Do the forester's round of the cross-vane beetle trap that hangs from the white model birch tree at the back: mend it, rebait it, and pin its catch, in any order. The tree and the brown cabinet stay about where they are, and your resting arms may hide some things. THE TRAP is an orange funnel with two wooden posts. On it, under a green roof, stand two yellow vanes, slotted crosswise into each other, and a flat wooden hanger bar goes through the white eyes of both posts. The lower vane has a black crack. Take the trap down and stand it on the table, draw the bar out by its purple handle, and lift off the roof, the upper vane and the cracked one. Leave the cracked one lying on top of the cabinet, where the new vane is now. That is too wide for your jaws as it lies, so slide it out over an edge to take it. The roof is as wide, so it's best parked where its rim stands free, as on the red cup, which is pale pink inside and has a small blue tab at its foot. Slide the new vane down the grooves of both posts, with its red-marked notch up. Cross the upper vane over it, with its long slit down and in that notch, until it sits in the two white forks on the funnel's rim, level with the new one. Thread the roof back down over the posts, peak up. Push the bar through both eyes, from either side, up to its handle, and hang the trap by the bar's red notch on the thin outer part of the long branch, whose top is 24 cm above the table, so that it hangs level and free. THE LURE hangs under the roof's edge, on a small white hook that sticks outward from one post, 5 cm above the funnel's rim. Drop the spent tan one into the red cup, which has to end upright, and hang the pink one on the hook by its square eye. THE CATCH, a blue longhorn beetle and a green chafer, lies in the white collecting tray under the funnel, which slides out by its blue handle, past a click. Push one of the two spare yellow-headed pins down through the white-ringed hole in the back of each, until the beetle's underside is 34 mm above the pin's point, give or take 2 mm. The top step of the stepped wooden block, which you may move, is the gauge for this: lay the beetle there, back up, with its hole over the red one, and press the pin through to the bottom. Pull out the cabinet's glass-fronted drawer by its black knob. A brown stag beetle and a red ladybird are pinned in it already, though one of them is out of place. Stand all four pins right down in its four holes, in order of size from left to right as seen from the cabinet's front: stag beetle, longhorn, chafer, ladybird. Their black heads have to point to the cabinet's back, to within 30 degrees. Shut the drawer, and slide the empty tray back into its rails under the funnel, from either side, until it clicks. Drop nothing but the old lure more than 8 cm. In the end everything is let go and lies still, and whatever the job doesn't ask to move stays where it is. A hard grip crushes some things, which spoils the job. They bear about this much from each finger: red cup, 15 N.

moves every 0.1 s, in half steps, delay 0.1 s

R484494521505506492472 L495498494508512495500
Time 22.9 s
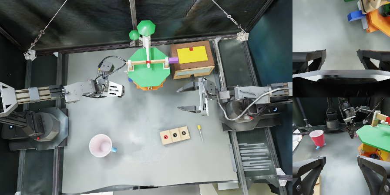C573 R525702308405530500499496400062 L461729329530591528406525523062

R468490543508514481472 L491496491517524488500
R452468576512524475484 L490486479526540480500
R445452601516530473500 L487482471534552475500
R449440611515530469500 L485482467538558473500
R456430612513530469500 L485482463538560471500
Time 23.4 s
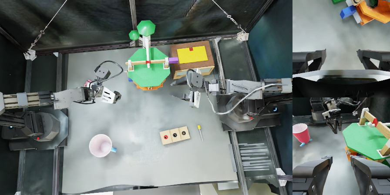C573 R516699324415549518484508402034 L458728324550580532421528554062

R462426598505520463500 L482484459538560471500
R465426585501508460500 L480484458538560471500
R464436569486490455500 L480484454540558472500
R463448559476476454500 L476484456540556472500
R470458549471470464500 L476482458538552473500
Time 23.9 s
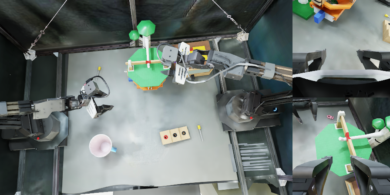C573 R509689343439577518488513402034 L453724313579558521462519590062

R479466538472470474500 L476482458536548475500
R484478523479476488500 L476486460532542479500
R487492513486482497500 L481488462527534482500
R488502505494490503500 L488494477515520489500
R490508501499496506500 L495498490505508494500
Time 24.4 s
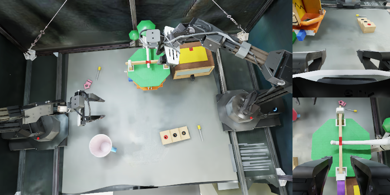C573 R506691348451587496505499400034 L449721305590542507492501600062

R494496503501500506500
R498490500 L498500504
R502486500 L500500504
R502484498 L501500506
R502484498 L500500504
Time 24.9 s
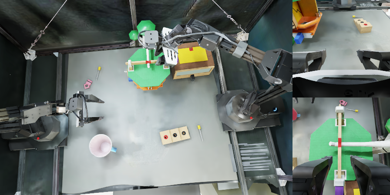C573 R504693349450587495506498400034 L449720303591540505495499600062

R502484500 L500500504
R502484500 L500502504
R502484500 L501502506
R502484498 L500502504
R502482500 L498502504
R502484498 L498502504
R502484498 L501502506
R502484498 L501502506
R502484500 L499502506
R502484500 L499502506
R502484498 L501502506
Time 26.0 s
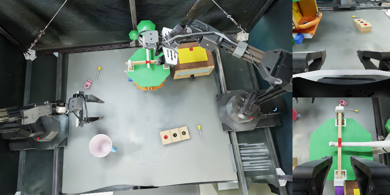C573 R504693349450587495506498400034 L449721303591540505495499600062

R502482500 L500502504
R502484500 L500502504
R502484500
R502484500
R502482500
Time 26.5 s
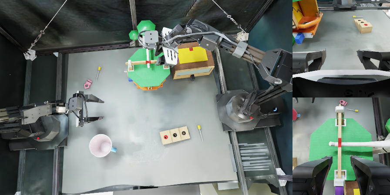C573 R504693349450587495506498400034 L449720304591540506494499600062

R502484498
R502484500
R502484500
R502484502
R502482500
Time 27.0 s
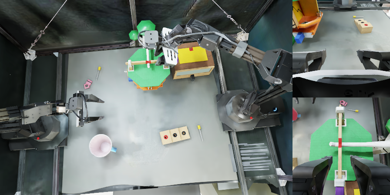C573 R504693348450586495506497400034 L449721304591540506494500600062

R502486500
R502486500
R500488496
R497490492503500506500
R495496492505500506500
R491498493505498506500
R489498493
R490498495
R494498495
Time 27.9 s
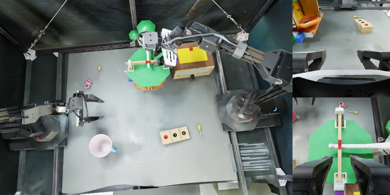C573 R503694349448585496506499400034 L449721304591540506494500600062

R497498494
R497498494
R497498494
R497496494
R497496494
R500496496
R500496496
R497496494
R497496494
R500496496
R500496496
R497496494
R498494496
R497496494
R499496494
R497496494
R498494496
R500496496
R499496494
R497496494
R497496494
R497496494
R500496496
R497496494
R500496496
R500496496
R500496498500500502465
R500496498500500502465
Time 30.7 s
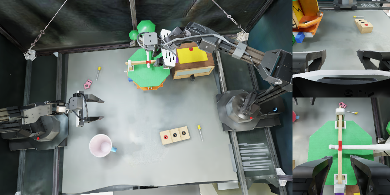C573 R502695348448585496506499400027 L449721304591540506494500600062

R500494496500500502480
R500496500500500500493
R500496498500500500493
R500494498502500502494
R500496500
R500496498
R500494498
R500494498
R500494500
R500494500
R500486500
R500478498
R500472498
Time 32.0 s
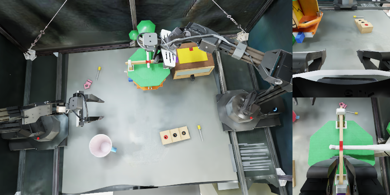C573 R502695348448585496506499400007 L449721304591540506494500600062

R500464500
R496460500
R494456501
R493454493503500506493
R494458482
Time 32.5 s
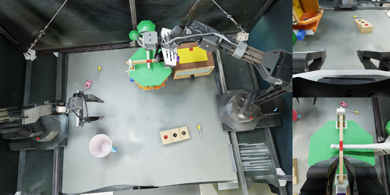C573 R503692348450587496506499400007 L449721304591540506494500600062

R495462462503500506493
R496464450503500508493
R499466442503500510493
R503474442503500510493
R507490443503500508493
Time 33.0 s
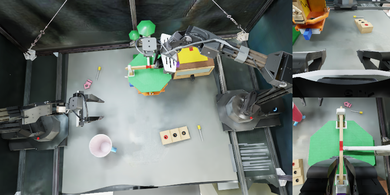C573 R503691339450587496506498400007 L449721304591540506494500600062

R513502445503500508493
R502506434501498508493
R490504427501496510493
R487494441503496510493
R485490437503496508493
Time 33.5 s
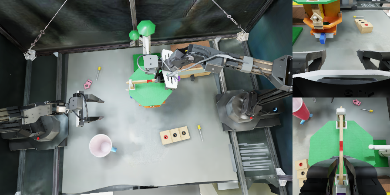C573 R503696325450586495507498400007 L449721304591540506494500600062

R483484439503498508493
R485484443503498508493
R484490451501498508493
R483494461501500508493
R483496469501500506493
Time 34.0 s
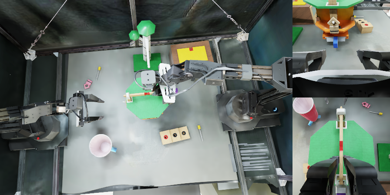C573 R500698313449586494509499400007 L449721304591540506494500600062

R486502479
R489508491
R492508495
R494498499
R494498497
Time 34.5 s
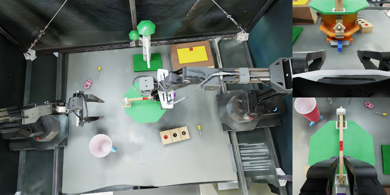C573 R499701310448586494509499400007 L449721304591540506494500600062

R494502497
R494504497
R494502499
R494496499
R496492498
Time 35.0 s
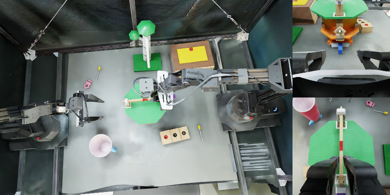C573 R499704309449586495509499400007 L449721304591540506494500600062

R496488498
R494486499
R494484499
R494488497
R494486497
R494488497
R494484499
R494484497
R494486499
R494486499
R494488497
R494484497
R494486497
R494486499
R494484499
R494484499
R494486499
R496488498
R494484497
R496488498
R494484499
R496486500
R496486500
R496492498
R498500496
R500504496
hold
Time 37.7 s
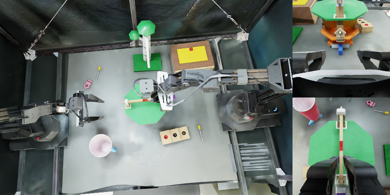C573 R499705309448585494509499400007 L449721304591540506494500600062

R496498496501500506493
R492500499501500508493
R492502499501500508493
R494506501
R496508500
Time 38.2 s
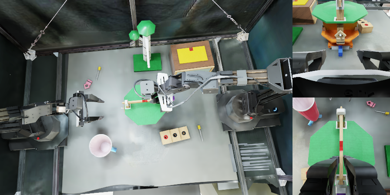C573 R498707309446584495509499400007 L449721304591540506494500600062

R496508500
R500500500
R500500500
hold
hold
L528502504499502510482
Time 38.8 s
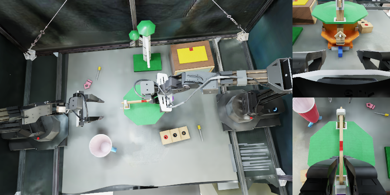C573 R497708309444583495509500400007 L449721304591540506494500600062

L555508507498504518482
L552502503499506514490
L551502506501504512500
L549502508503502510500
L547504504501502508500
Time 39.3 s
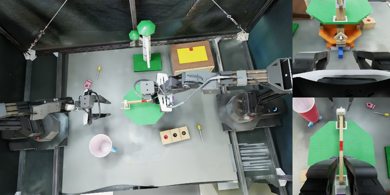C573 R498708309445583495509500400007 L458724305586551504496500600045

L536506503
L529508506502500500500
L522508504
L518500500
L516498501
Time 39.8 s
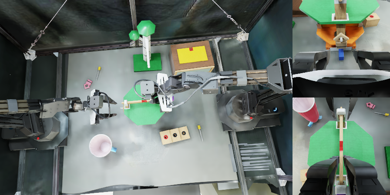C573 R498708309445583495509500400007 L462728306584554504496499600045

L516498501
L516500501
L516502501
L516502501
L512496501
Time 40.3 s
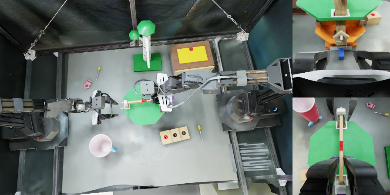C573 R498708309445583495509500400007 L463731306584554504496499600045

L510490499
L510488499
L510488499
L510488499
L510488499
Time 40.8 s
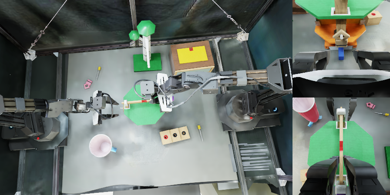C573 R498708309445583495509500400007 L463732306584554504496500600045

L510488499
L508488499
L510488499
L510488499
L510488499
L508486499
L508486499
L508486499
L510486499
L508486499
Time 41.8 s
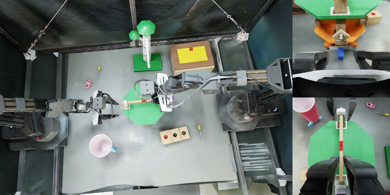C573 R498708309445583495509500400007 L463732306584554503496500600045

L508486501
L508488499
L508488499
L508486499
L508486499
L508486499
L508486499
L508488499
L508486499
L508490499
L508490501
L508490501
L506492499
L506492499
L510494499498498500500
L518492500
L516494501
L518496500498496498500
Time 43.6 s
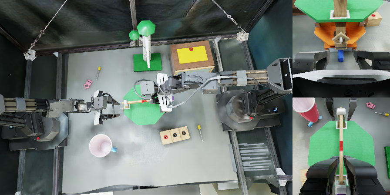C573 R498708309445583495509500400007 L465731306584554504496500600045

L520496502
L516496501
L518496502498498498500
L518498500
L516498501
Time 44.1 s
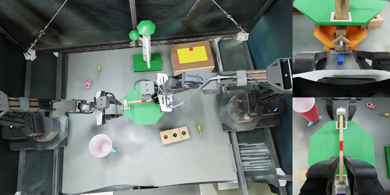C573 R498708309445583495509500400007 L467732306584554505493502600045

L516500501
L518500502500498498500
L516498501
L516496501
L520498500
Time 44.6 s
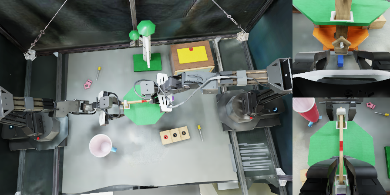C573 R498708309445583495509500400007 L470734306583555505492503600045

L518496500
L512494499
L510492499
L508492499
L508490499
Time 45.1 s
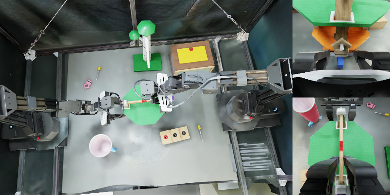C573 R498708309445583495509500400007 L471734306583555505492503600045

L506490499
L506490499
L506490499
L506490499
L506492499
L506492499
L504494502
L504494502
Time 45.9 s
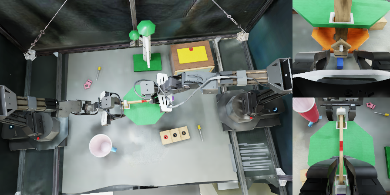C573 R498708309445583495509500400007 L471734306584555505492503600045

L504494502
L502496502
L502496502
L504494502
L502496502
L502494502
L502494502
L502496502
L502496502
hold
L502496502
L502496502
L502496500
L502496502500500500460
L500498500500500500460
L502496502502500498469
L500496502500500498473
L500498500500500500473
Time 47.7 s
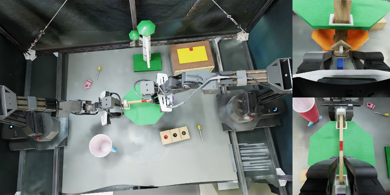C573 R498708309445583495509500400007 L472733306584554505493502600027

L500498502500500500473
hold
L500496502
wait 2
L500490502
L498482502
L492480503
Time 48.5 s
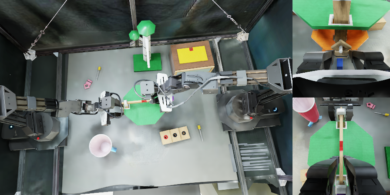C573 R498708309445583495509500400007 L471733306584555505493502600027

L486482501
L480488502
L476492500
L470490501
L464490499
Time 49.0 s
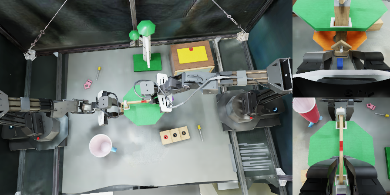C573 R497707308444583495510500400007 L469730305584554504493502600027

R502502502 L457488490
L452490482498502502490
L454484460498504504490
L459478443501508506490
L464474435503508506490
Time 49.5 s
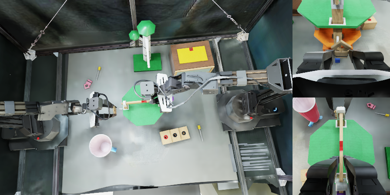C573 R497707308445583495510500400007 L460724300584554503494503600027

L472478432503510508490
L480478429501510508490
L486478427499510510490
L496478448501506506490
L485488447499506508490
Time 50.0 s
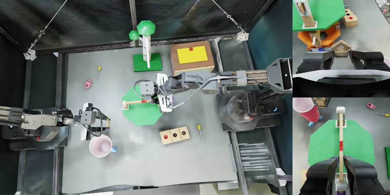C573 R497707308445583495510500400007 L456719286582557498502502600027

L473496442499508510490
L466498429501512512490
L475498448503510508490
L478496458503506506490
L481494464502504504490
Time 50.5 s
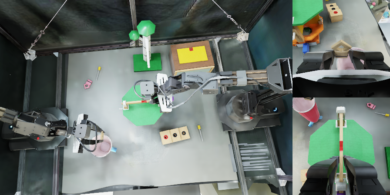C573 R497707308445583495510500400007 L450717273578562492507503600027

L482496459504506504490
L487496467504504502490
L492504477
L494508482504502498490
L497512488
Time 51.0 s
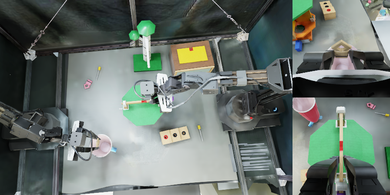C573 R497707308445583495510500400007 L447716265577563490509504599027

L495516494506502499490
L496524500506500501490
L496528504506500503490
L497530506506502503490
L496530504504502504490
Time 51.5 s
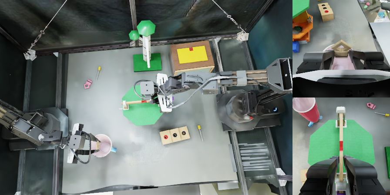C573 R497707308445583495510500400007 L447718263579561490510504599027

L497524506506500503490
L497520508506500503490
L497516508506500503490
L497516508
L497514506
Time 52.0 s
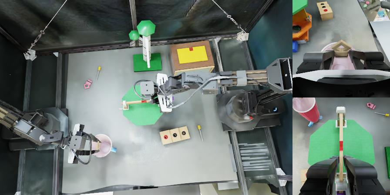C573 R497708308445583495510500400007 L447719263579561490511503599027

L497514506
L497514506
L497514506
L497512506
L497514506
L497514506
L497514506
L497512506
L497514506
L497514506
L497514506
L497512508
L497514506
L497514506
L497512506
L497512506
L497514506
L497514506
L497512506
L497514506
R500500500500500500531 L497514506504500504517
R502502500500500500531 L497512506502500504517
R500500500500500500523 L497512506502498504515
R500500500500500500506 L497512510
L497512508
L497512508
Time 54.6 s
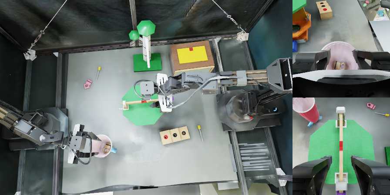C573 R497707308445583495509500400037 L446720263578561489511504599043

L499510508
L499512508
L499512508
L497512508
L497512508
R514482501 L497512508
R524462502 L497512508
R541442505 L497512508
R549430506 L499510506
